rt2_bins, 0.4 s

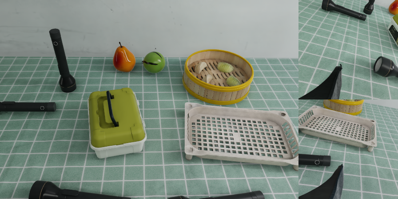R 170 -302 124, 92 -1 -38, 6 -98 17, 100. L 171 304 127, 91 2 -41, 13 -96 24, 100. Camera 12 30 522, 74 -3 -67, -2 -100 2

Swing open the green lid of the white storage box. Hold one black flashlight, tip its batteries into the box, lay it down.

0 143 149 138 141 150 149 0 148 125 135 134 134 123 0
